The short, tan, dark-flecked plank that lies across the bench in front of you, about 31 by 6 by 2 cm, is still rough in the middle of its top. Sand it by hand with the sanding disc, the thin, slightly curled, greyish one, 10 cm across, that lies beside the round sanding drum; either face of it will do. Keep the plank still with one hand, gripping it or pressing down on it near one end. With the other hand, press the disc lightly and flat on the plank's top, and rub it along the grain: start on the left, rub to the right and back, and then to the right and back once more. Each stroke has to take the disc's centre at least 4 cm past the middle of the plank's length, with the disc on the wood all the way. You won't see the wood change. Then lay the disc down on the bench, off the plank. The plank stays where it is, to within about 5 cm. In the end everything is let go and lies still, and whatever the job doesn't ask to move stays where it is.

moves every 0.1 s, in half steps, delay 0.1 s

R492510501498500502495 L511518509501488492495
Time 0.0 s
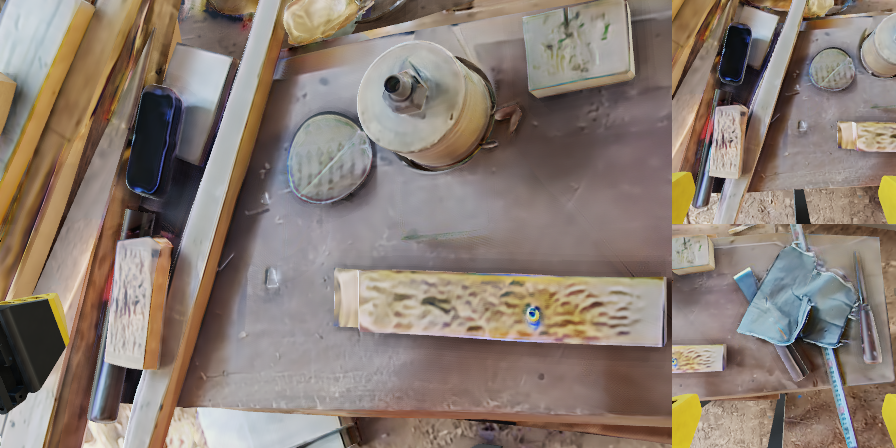C562 R515601242502587549600500495094 L377601247501587549600500497094

R482520503494498504495 L521538518499474484495
R472534504491498507490 L528548524502462478492
R466540506489498507492 L530544522504454474494
R459546507487500509488 L529542520504450472492
R455548509487500511491 L529540520504446470494
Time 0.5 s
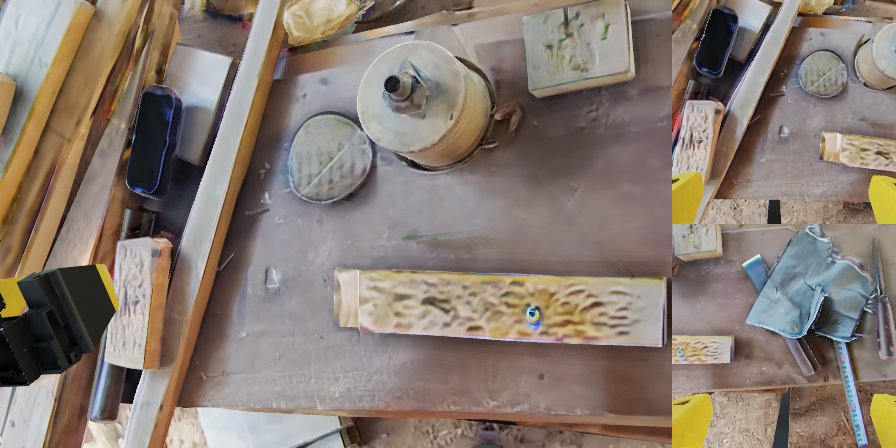C562 R508608242497590542600504499076 L383614253503588548598487516080

R455554511485502511486 L528542522504446470492
R453558511485502513490 L528542522504446470494
R451558509485502513486 L526542522504446470492
R451556509485502513490 L526542522504446470494
R447556508485502515486 L526544522502446470492
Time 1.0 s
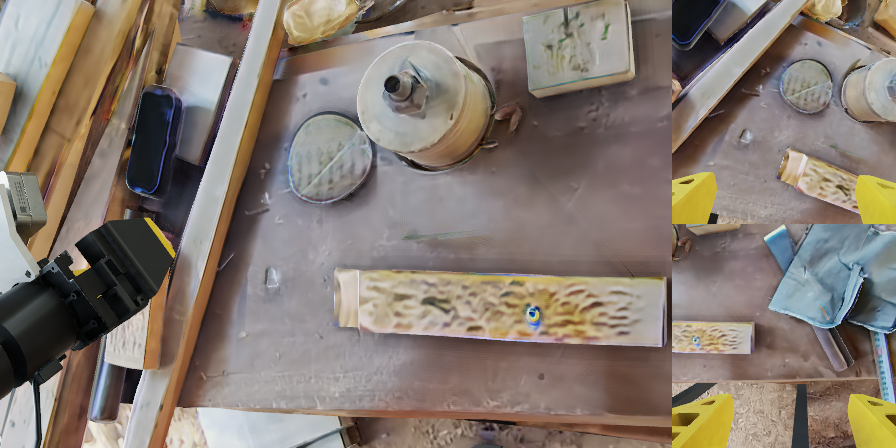C562 R500618243492594533600509499055 L389624257504587549587473540068

R445558508485500515491 L526548524502446470494
R443558506483500517486 L526552526500446470492
R443558506483500517490 L524558526498446472494
R445560506483500517486 L522558524498446472492
R446560504483500517491 L520558524500446472495
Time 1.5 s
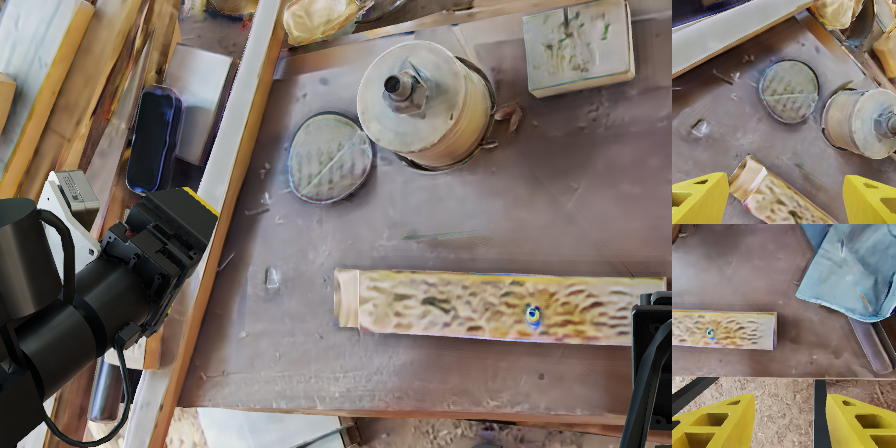C562 R491630245485596523599516499031 L396635262504586551567460563055

R448562502483500517486 L518558523500446472492
R448562502483498519490 L519560521498446470494
R452566501483498519487 L517562519498448470492
R454566501483498519491 L517562519500448472494
R458566497483498517487 L515562517500450472492
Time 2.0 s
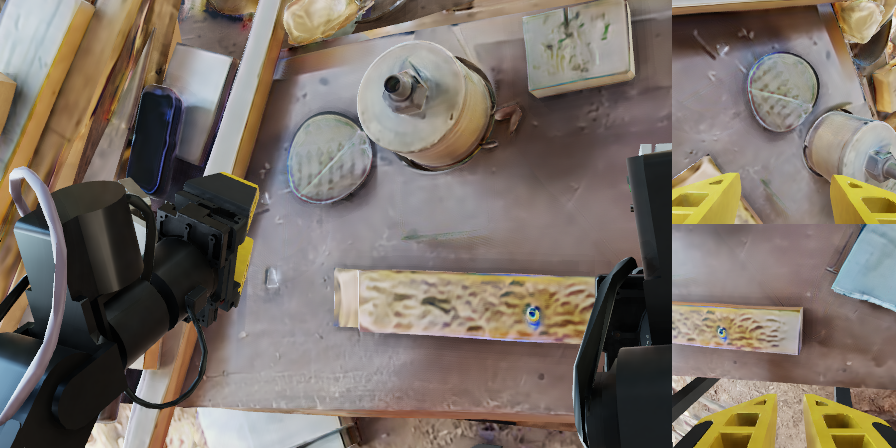C562 R483645246476596511597524498004 L400649267504585552535450579041

R462560497483498517492 L511558515498452474494
R470548496487498515500 L505544510497460480500
R476538496489498513500 L503536508499470484493
R480528495493498512500 L501530510501476488493
R482524497493498510500 L501530508501482492500
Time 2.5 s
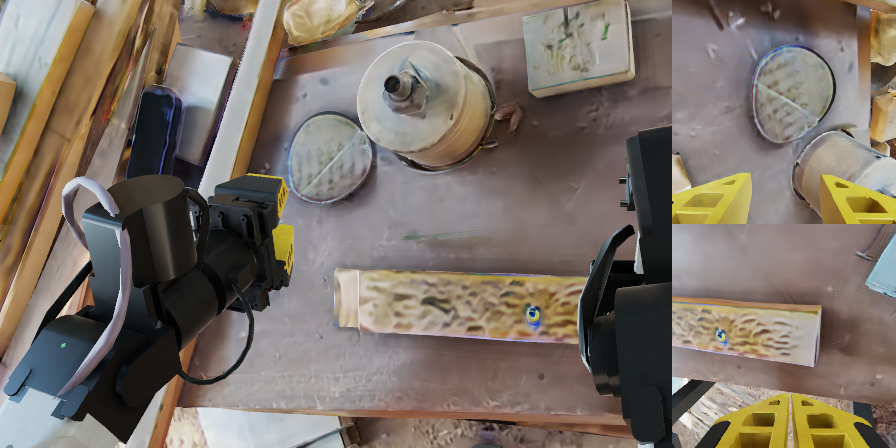C562 R480653246471596505596529497000 L402657269504585552514448584030

R484522495493498508500 L502526506500484494500
R486522497493498508500 L502522504500486496500
R488520497495498508500 L502520506500488496500
R488520497495498508500 L502520506500490496500
R488518497495498508500 L502520506500490496500
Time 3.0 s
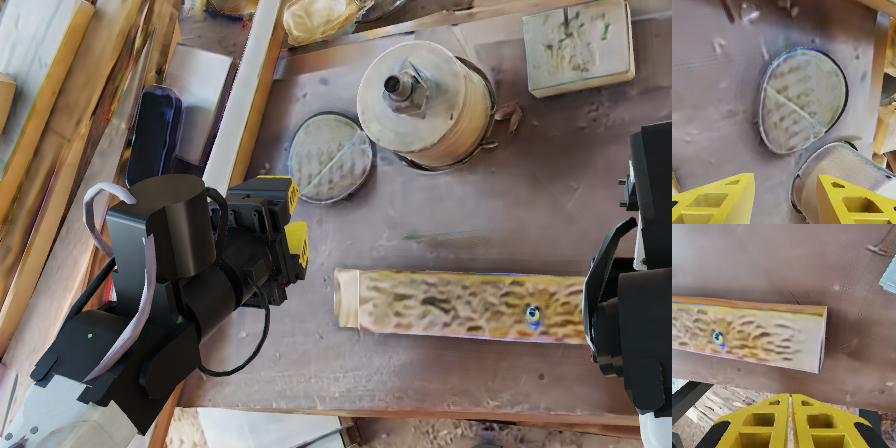C562 R479656246469595502595531496000 L402662270503586552507448585030

R490516497495498508500 L500516504502490496500
R490512497498498506500 L500510504502492498500
R492508497500498506500 L500504502
R492506499500498506500 L502502504
R492504497 L502502504
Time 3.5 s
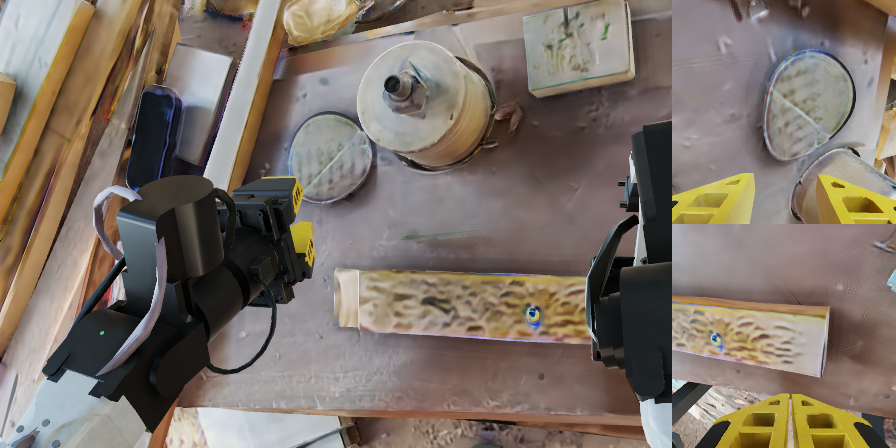C562 R478658245469595500595531496000 L402663270503585552504448585030

R492504499 L502502504
R494504498
R496504498
R498502500
hold
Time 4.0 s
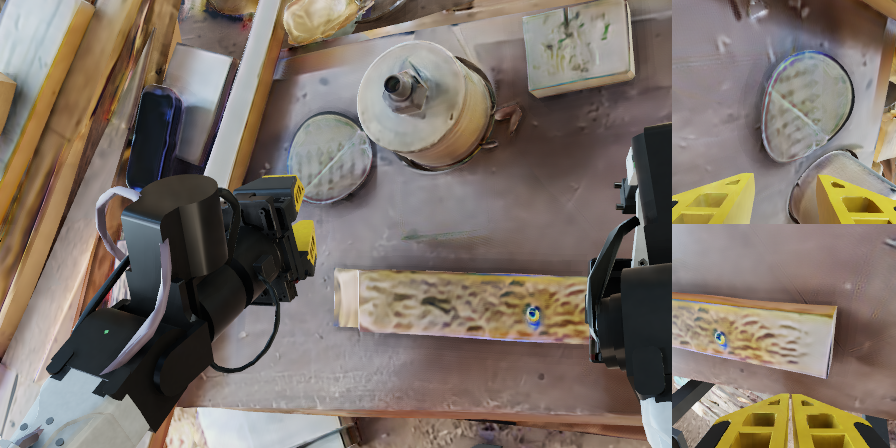C562 R477658245466594500594534496000 L402664270502585553503447585030

hold
hold
hold
R498524500 L496522500500496500500
R498550498 L494544500500492500500
R499572490 L492554497496494500500
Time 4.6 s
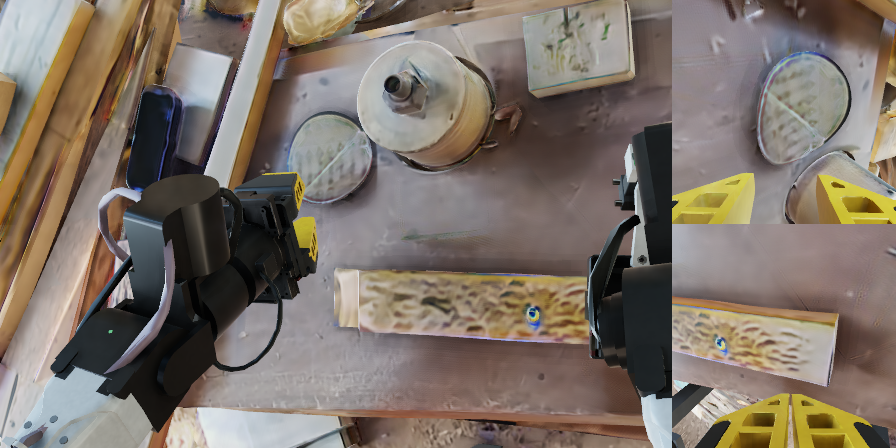C562 R477661247466594503594534497000 L402666271501584554502446584030

R501576484492502497500 L494548496496496500500
R501552488494502500500 L496526500
R501532490 L496514504
R500520496 L497512508
R500520494 L497510516
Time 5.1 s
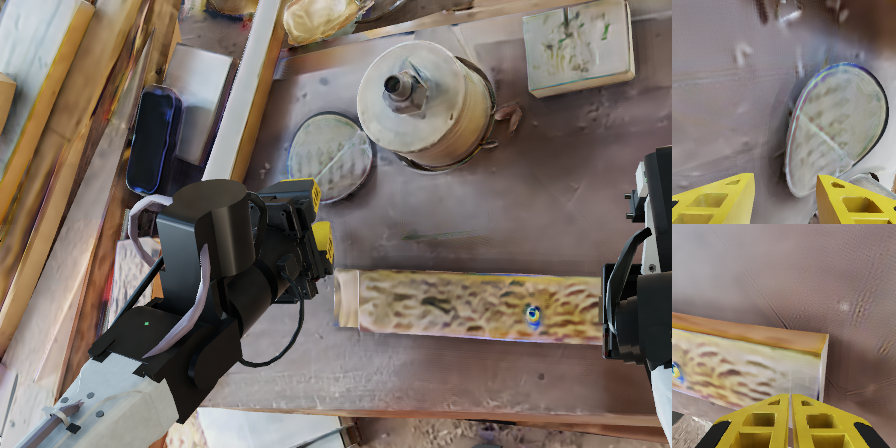C562 R477672245466594501594534497000 L402673271501585553501447585030

R503522490 L496506522
R505522484 L496498530
R510530479 L499486540
R510530479494500496500 L500486534
R512536475492500493500 L498488528
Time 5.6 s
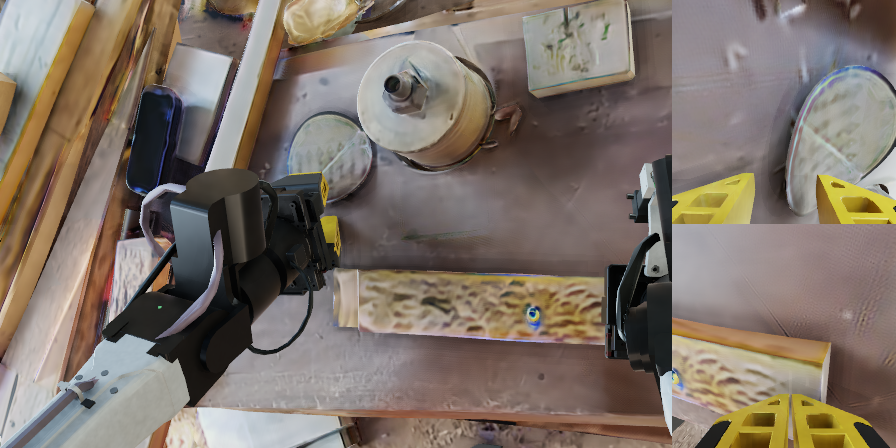C562 R477673246463593504593538497000 L402676273500586551501449586030

R514540471491500491500 L498488526
R516546469491498491500 L498490528
R517550465489498489500 L496490524
R519554463487498487500 L497490520
R519558459485498487500 L495490518
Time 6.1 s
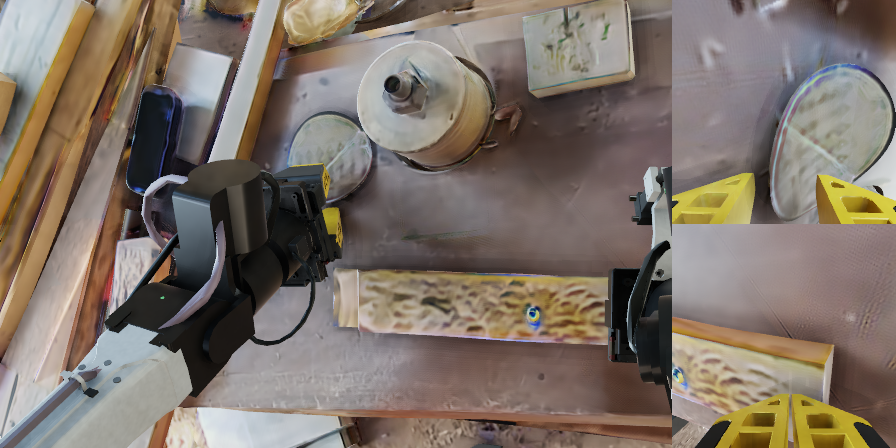C562 R476673246460591507591540498000 L402676274500586552501448586030

R519558459485498485500 L495490518
R519556463485498485500 L495490518
R521556463483500483500 L497490514
R521556463483500483500 L499490510
R521556463483500483500 L501492508
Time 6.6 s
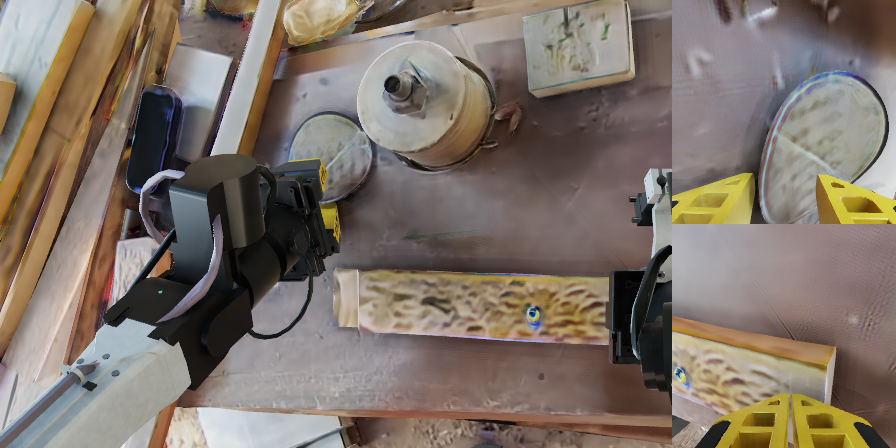C562 R476673246459591508591542499000 L402675276500585552500448585030

R521556461483500483500 L502494504
R521556461483500483500
R521556461481500483500
R521556461481500483500
R521556461481500483500
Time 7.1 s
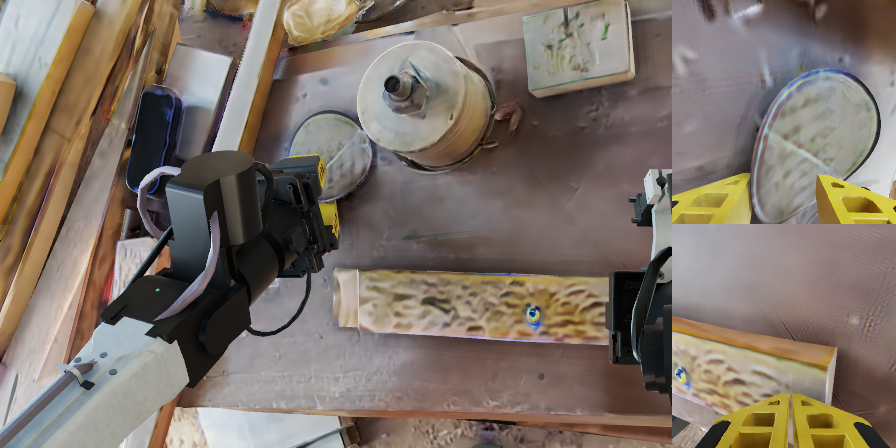C562 R476673246459591508591542499000 L402675277501585553501447585030

R521556461481500483500 L500502500500500500490
R521556461481500483500 L500506502500500500490
R521556459481500483500 L500508500500500500486
R521558459481500483500 L500508500500500500490
R521556461481500483500 L500506500500500500490
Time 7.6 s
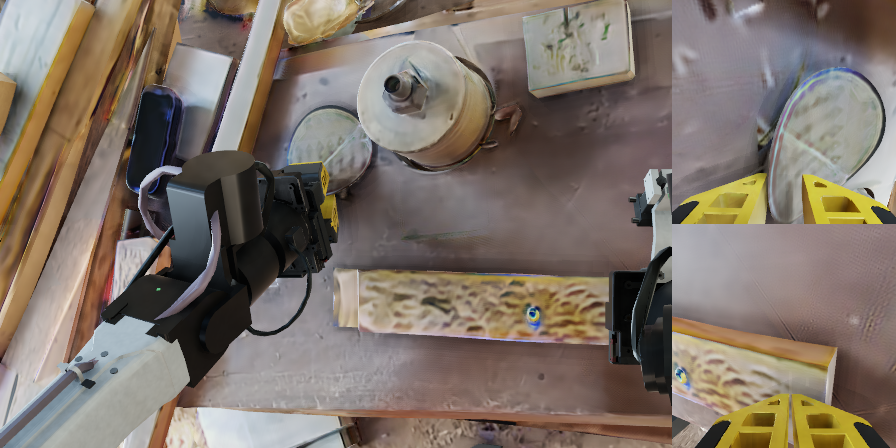C562 R476673246459591508591542499000 L402675277501585553501447585009

R521556461481500483500 L500508500500500500494
R521556461481500483500 L500508500500500500493
R521556461481500483500 L498508498
R521556459481500483500 L498510494
R521558459481500483500 L498510494
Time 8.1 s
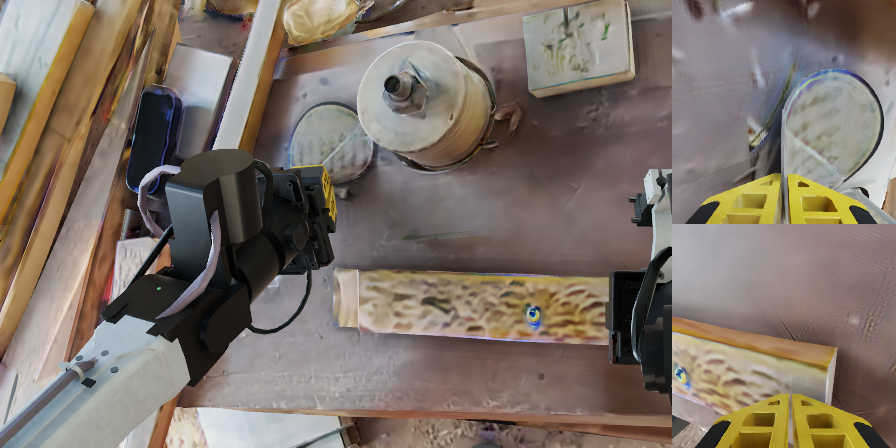C562 R476673246459591508591542499000 L402675277501584554501446584001

R521556461481500483500 L498510494
R521556461481500483500 L498492494
R521556461481500483500 L498472494
R521556461481500483500 L498440496
R521556461481500483500 L500408498
R521558459481500483500 L501384508508500501499
R521558459481500483500 L503370516512500499499
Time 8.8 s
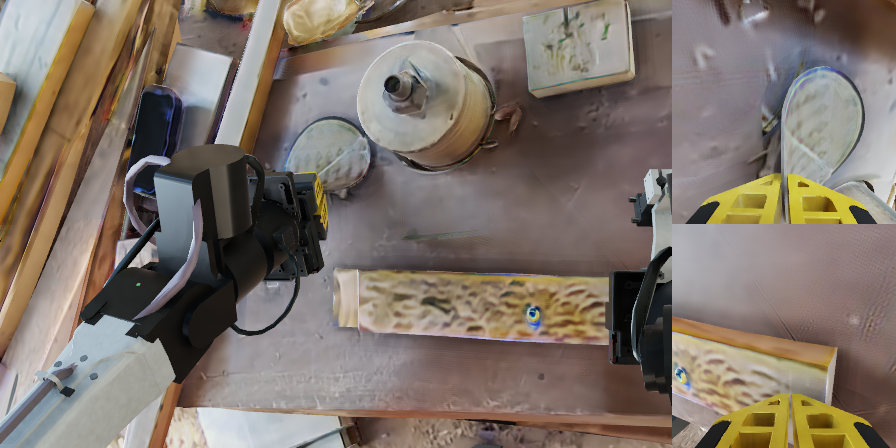C562 R476673246459591508591542499000 L401668275500588547501453588001

R521556461481500483500 L503398518514500499499
R521556461481500483500 L503428516516500497499
R521556461481500483500 L501456510512498499499
R521556461481500483500 L500464506508498499499
R521556461481500483500 L500464506508498499499
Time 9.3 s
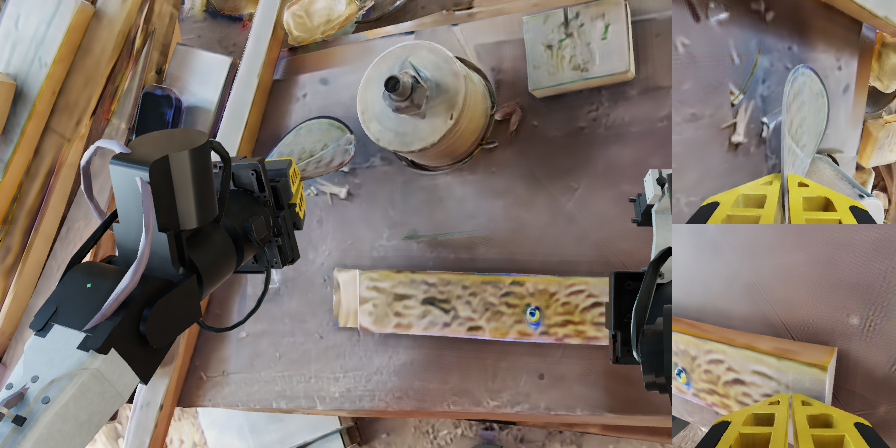C562 R476673246459591508591542499000 L402660276500587549501451587001

R521556459481500483500 L500464506508498499499
R521558459481500483500 L501466508510498499499
R521556461481500483500 L500474506508498499499
R521556461481500483500 L500488502
R521556461481500483500
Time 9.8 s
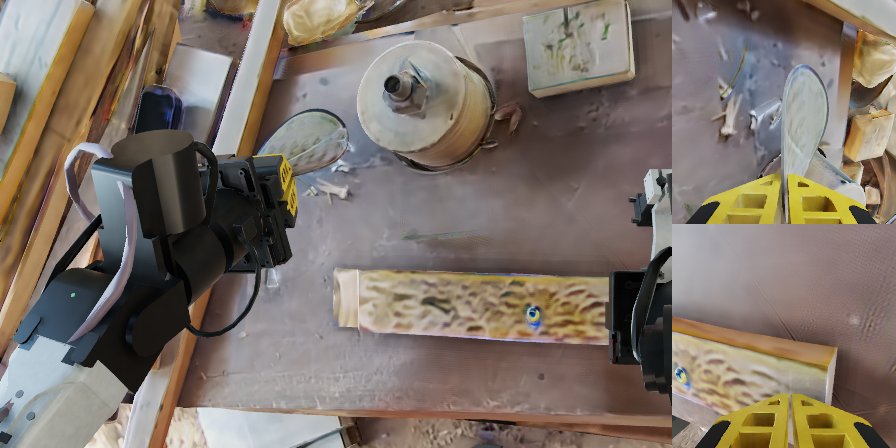C562 R476673246459591508591542499000 L402656277501585552501448585001

R521556461481500483500
R521556461481500483500
R521558459481500483500 L501498486498516504499
R521558459481500483500 L502498470496530506499
R521556461481500483500 L503498458494544506499
R521556461481500483500 L504508448491554507499
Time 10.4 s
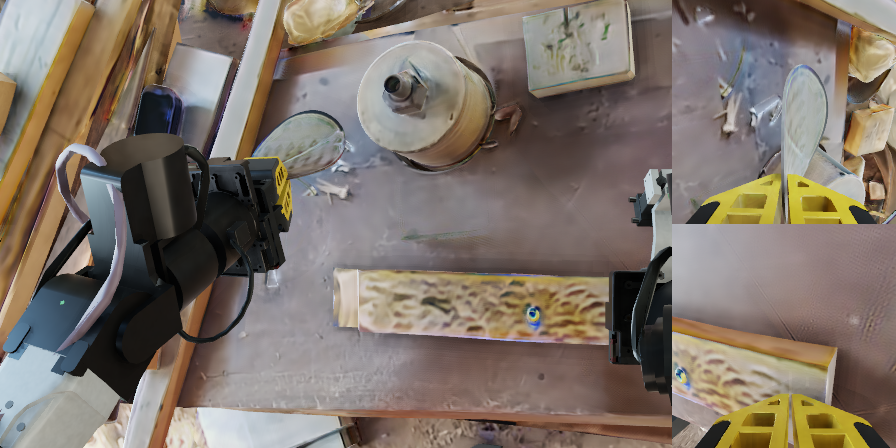C562 R476673246459591508591542499000 L402652275504584553509447584001

R521556461481500483500 L506522438487558509499
R521556461481500483500 L511528435485562509499
R521556461481500483500 L513526437485562507499
R521558459481500483500 L513524437487562507499
R521558459481500483500 L517524437487564507499
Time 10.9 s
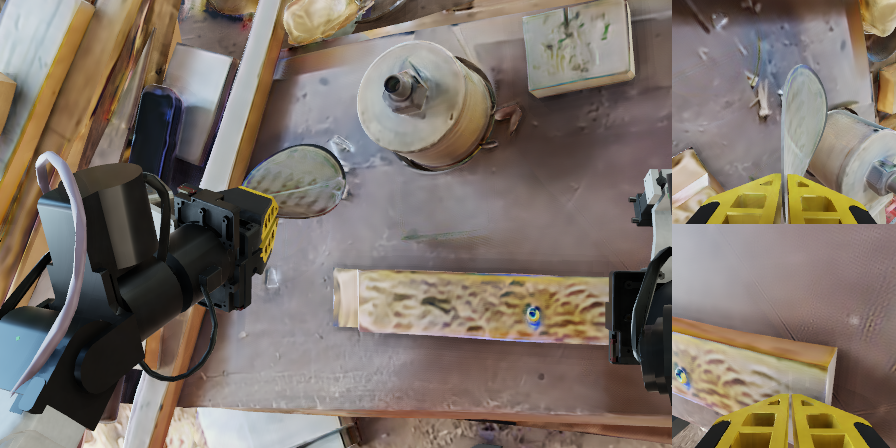C562 R476673246458591508591542499000 L401652266515588545538453580001

R521556461481500483500 L517524437488564505499
R521556461481500483500 L518522439490562505499
R521556461481500483500 L520520439490562505499
R521556461481500483500 L524520440490562505499
R521556461481500483500 L524520444490562503499
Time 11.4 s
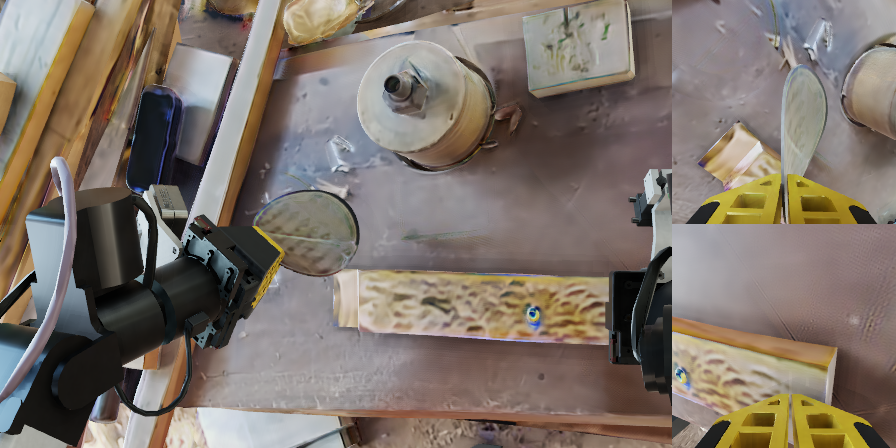C562 R476673246458591508591542499000 L403652256523592532565461565001

R521556459481500483500 L532516450492562503499
R521558459481500483500 L537512457494562502499
R521556461481500483500 L546510469496562502499
R521556461481500483500 L555510482496562502499
R521556461481500483500 L557518490494562502499
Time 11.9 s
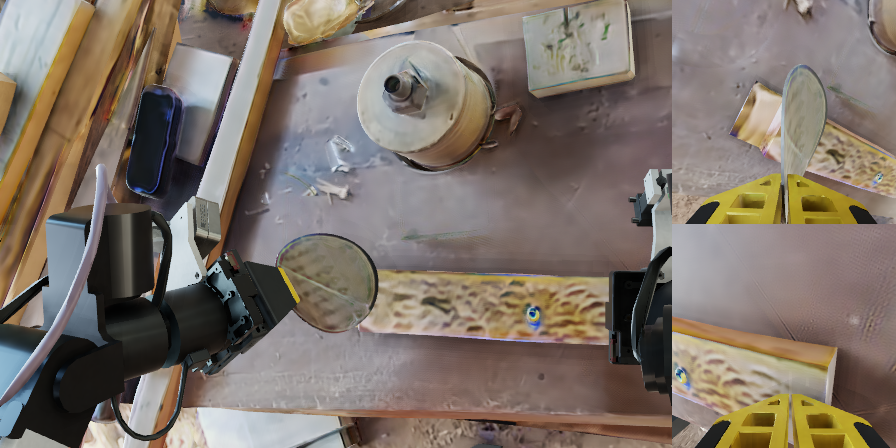C562 R476673246458591508591542499000 L409653249528594518586467538001

R521556461481500483500 L555528490490560503499
R521556461481500483500 L549536489490560503499
R521558459481500483500 L545540491490560501499
R521558459481500483500 L539546489490554501499
R521556461481500483500 L533548488492546499499
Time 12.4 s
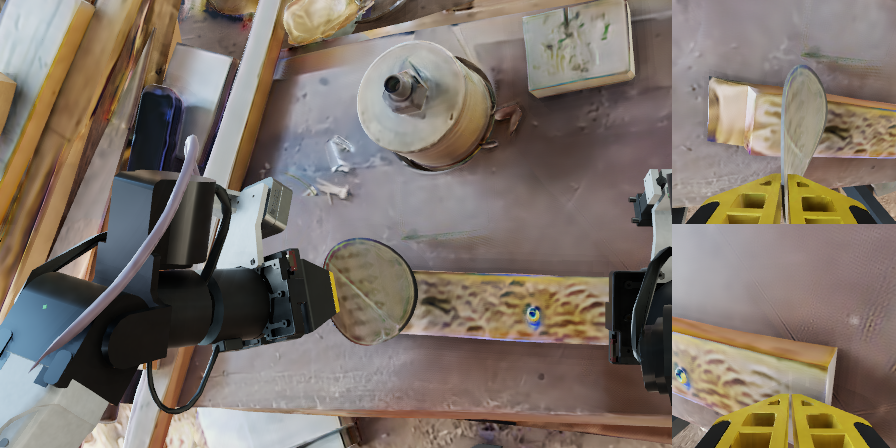C562 R476673246458591508591542499000 L415658249528596504595472512001

R521556461481500483500 L529546488492538499499
R521556461481500483500 L525542490494526498499
R521556461481500483500 L523540492496518496499
R521556461481500483500 L519536489496512496499
R521558459481500483500 L515542483492510497499
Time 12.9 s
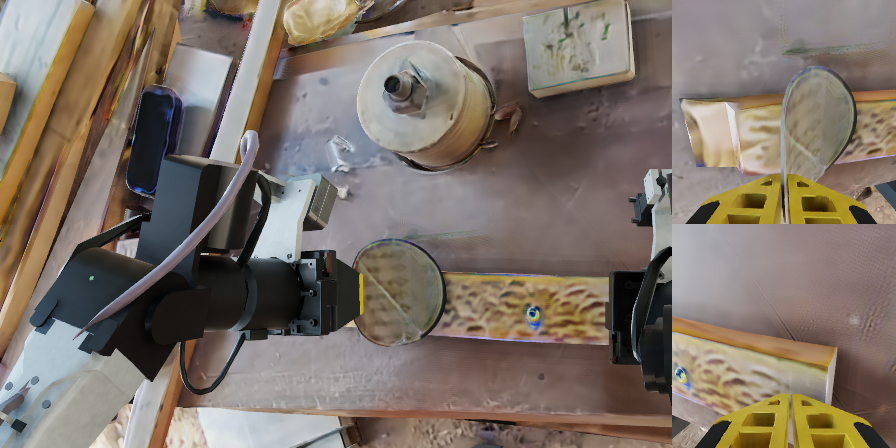C562 R476673246458591508591542499000 L418662250527596503596473499001

R521558459481500483500 L512548477488508497499
R521556461481500483500 L510552473486508499499
R521556461481500483500 L510548471486508499499
R521556461481500483500 L510544471486508499499
R521556461481500483500 L510538471486506497499
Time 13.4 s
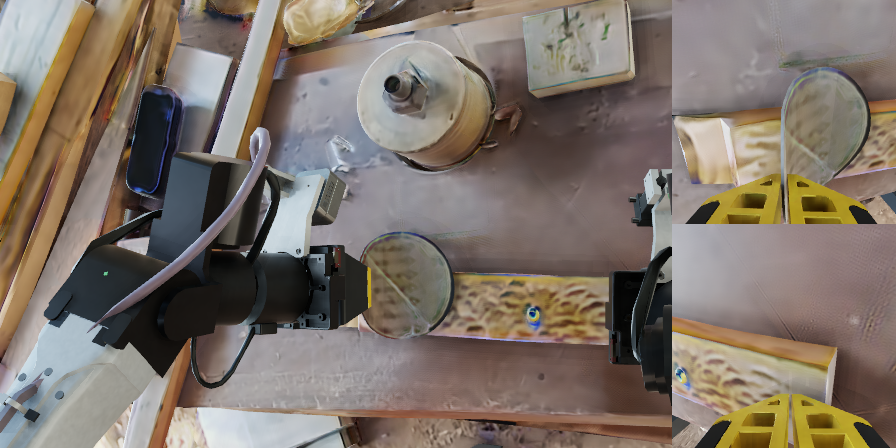C562 R476673246458591508591542499000 L418664251527596503596473499001

R521556461481500483500 L510536471488506497499
R521556459481500483500 L508536469488506497499
R521558459481500483500 L508534469488506497499
R521556461481500483500 L508526474488506499499
R521556461481500483500 L507518482492506499499
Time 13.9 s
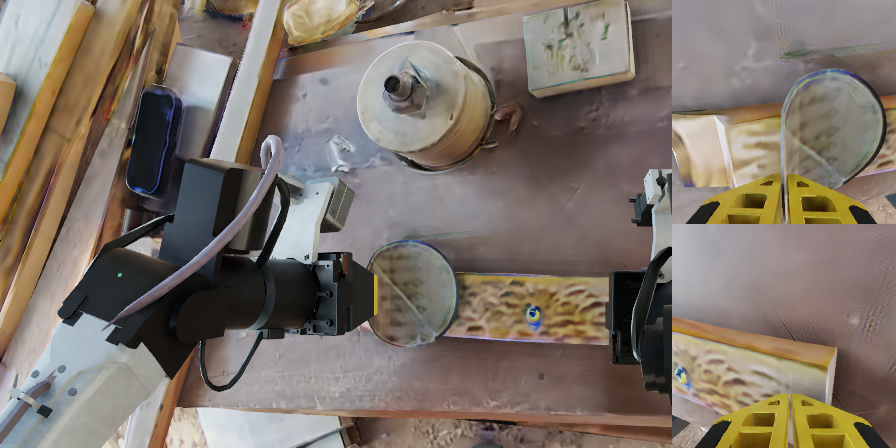C562 R476673246458591508591542499000 L419668248528596499596472498001

R521556461481500483500 L505510490496504500499
R521556459481500483500 L503506492
R521556461481500483500 L500504494
R523556462481500483500 L500504496
R521556461481500483500
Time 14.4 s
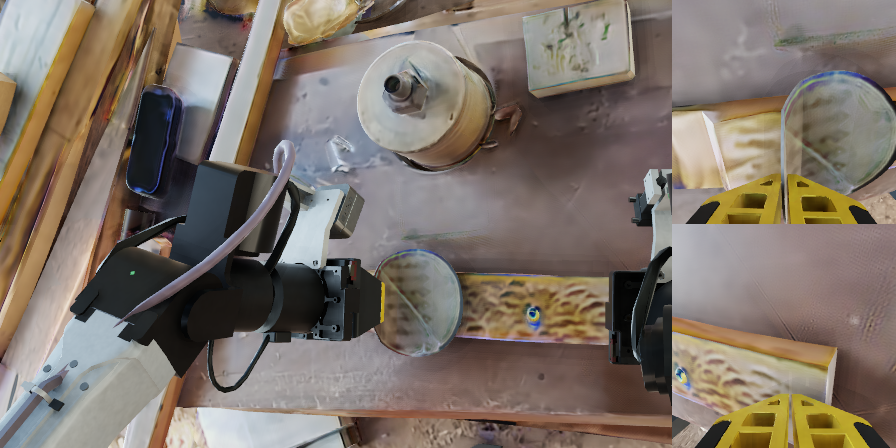C562 R476673246458591508591542499000 L420669247528596497596472497001

R521558459481500483500
R521558459481500483500
R521556461481500483500
R521556461481500483500
R521556461481500483500 L508500501
R521556461481500483500 L516500499
R521556461481500483500 L538500501
R521558459481500483500 L558500502
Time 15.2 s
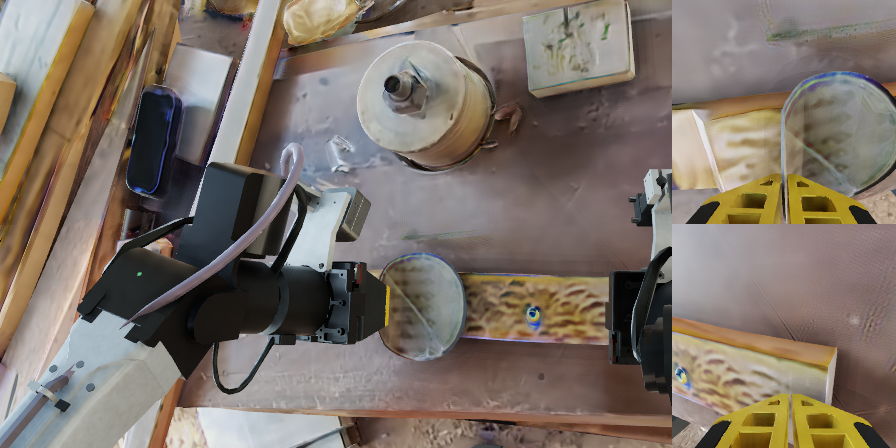C562 R476673246458591508591542499000 L421669246527596497596473495001

R521558459481500483500 L580498504
R521556461481500483500 L594494505498494496499
R523556462481500483500 L576492507498492494499
R521556461481500483500 L576492507498490494499
R521556461481500483500 L584492508498490496499
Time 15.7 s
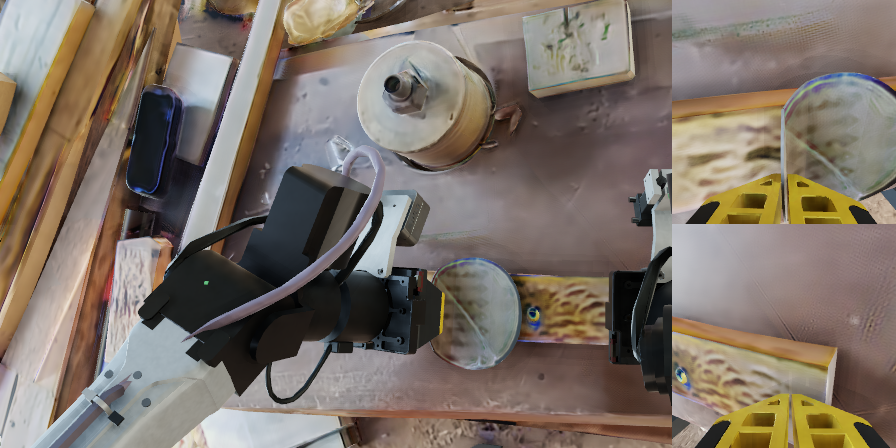C562 R476673246458591508591542499000 L434669245526597496596474494001

R521556461481500483500 L576490507498492496499
R521558459481500483500 L574492507498492494499
R523558460481500483500 L572490507498490494499
R521556461481500483500 L568488507498492496499
R521556461481500483500 L558488506498492496499
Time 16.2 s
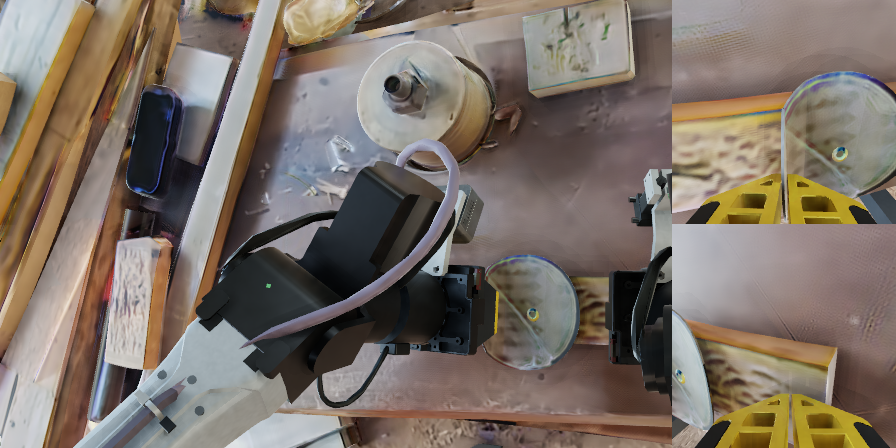C562 R476673246458591508591542499000 L447669245526597497596474494001

R523556462481500483500 L523490510498492496499
R521556461481500483500 L499488512500492496499
R521556459481500483500 L465488514500494496499
R523558460481500483500 L437488513500494496499
R523556462481500483500 L439488510
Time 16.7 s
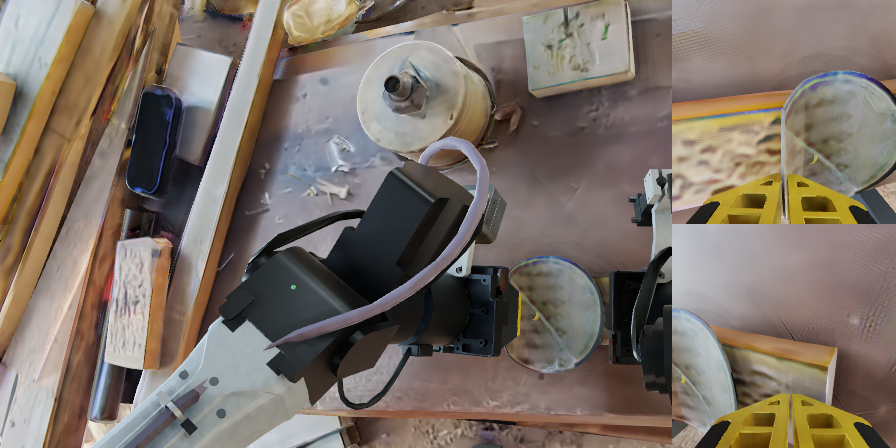C562 R476673246458591508591542499000 L447669244529595494595471495001

R521556461481500483500 L425488513504496500499
R521556461481500483500 L411488516506496502499
R521556459481500483500 L396488519506494504499
R521556459481500483500 L392490520508494507499
R521556461481500483500 L392490518508496507499
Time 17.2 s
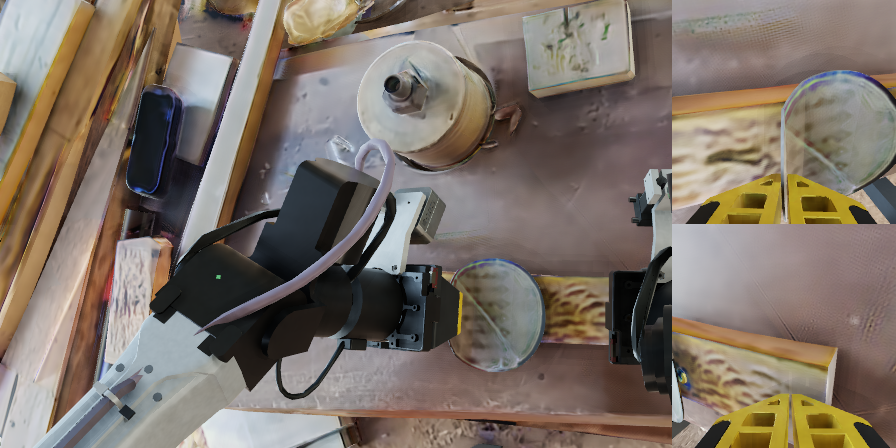C562 R476673246458591508591542499000 L434669245532595493595468496001

R521556461481500483500 L393488516508498507499
R521556461481500483500 L391490516508498507499
R521556459481500483500 L391490516510498507499
R521556459481500483500 L417490514509498509499
R523556462481500483500 L433490511509500509499
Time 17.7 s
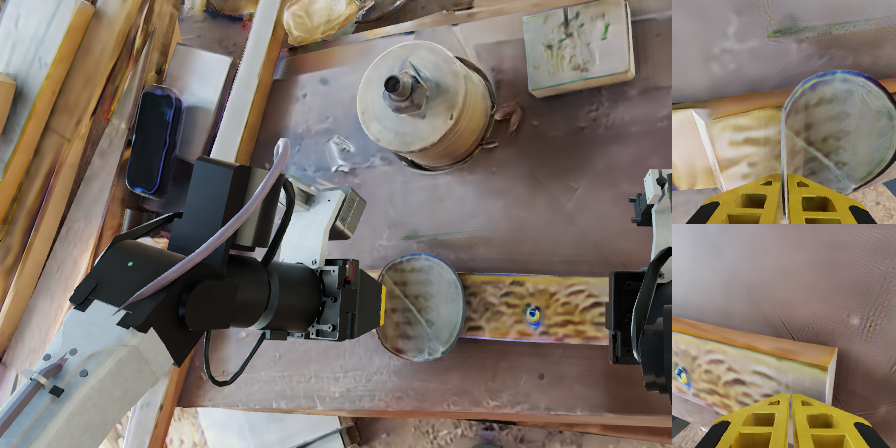C562 R476673246458591508591542499000 L417669247533594494594467497001

R523556462481500483500 L443490510507500509499
R521556461481500483500 L459490509505496508499
R523556460481500481500 L481490509507494511499
R523558460479500480500 L513492509507494513499
R523558460479500480500 L540492505505492512499
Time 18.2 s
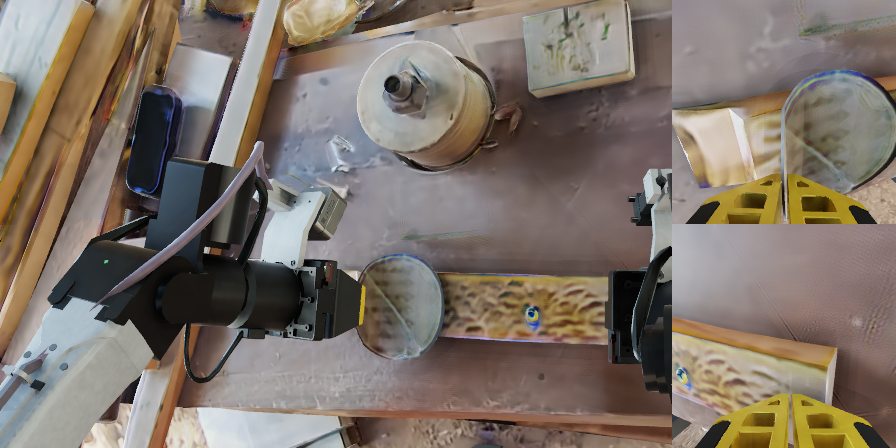C562 R476673246458590508591542499000 L415669246532595494594468494001

R525558458479500480500 L540492505503492508499
R523558458479500480500 L560488506502492502499
R523558458479500480500 L574486507502490498499
R523558458479500480500 L592486509502492496499
R523558458479500480500 L596488509500490496499
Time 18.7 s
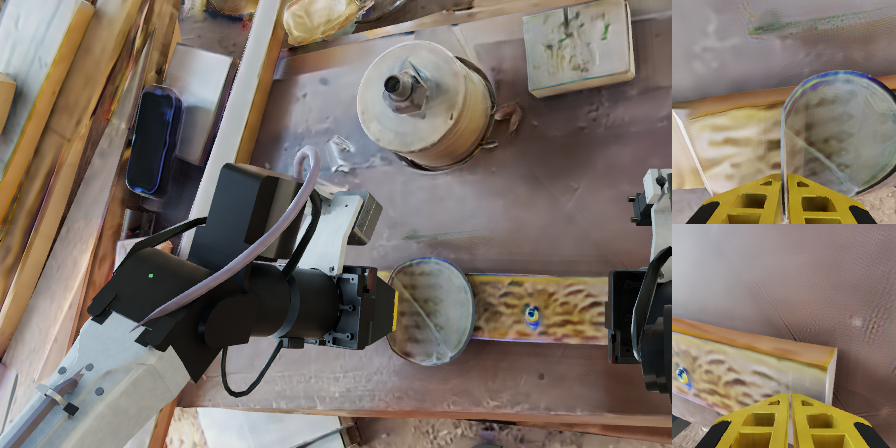C562 R476673246458590508591542499000 L428669245526596496596474492001

R523558458479500480500 L595490511500488496499
R523558458479500480500 L595492511500488496499
R523558458479500480500 L593490511500488496499
R523558458479500480500 L597490511500488496499
R523558458479500480500 L573490511500490496499
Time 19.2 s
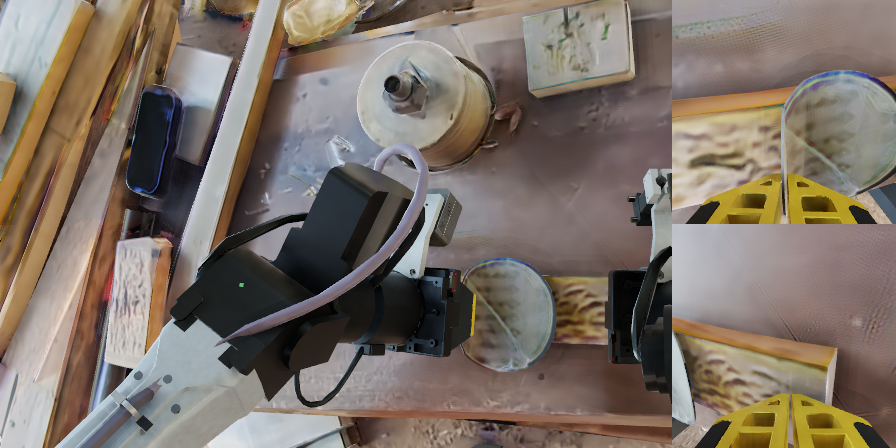C562 R476673246458590508591542499000 L445668245526597496596474493001

R523558458479500480500 L555490512500490496499
R523558458479500480500 L543490513500490496499
R523558458479500480500 L525488514500490496499
R523558458479500480500 L505488514500492496499
R523558458479500480500 L469486514500492496499
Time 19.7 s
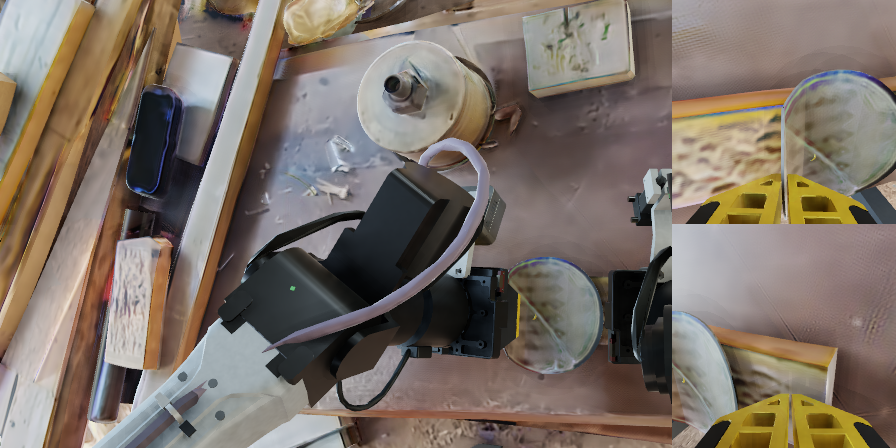C562 R476673246458590508591542499000 L449668245526596496596474494001

R525558458479500480500 L441486516500494496499
R523558458479500480500 L415488512502494496499
R523558458479500480500 L399486517506496500499
R523558458479500480500 L402488519508496503499
R523558458479500480500 L402488521508496505499
